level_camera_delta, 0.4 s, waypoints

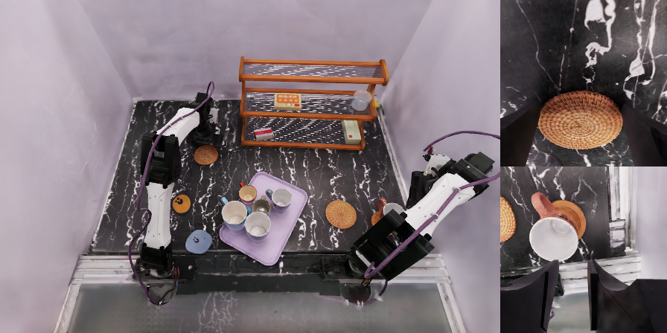R 473 778 336, 7 92 39, 98 1 -19, 27. L -201 926 665, 6 96 27, 98 0 -21, 90. Camera 942, -2 85 52, 100 3 0

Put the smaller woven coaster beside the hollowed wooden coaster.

R500499500500500501501 L494505473488501502495
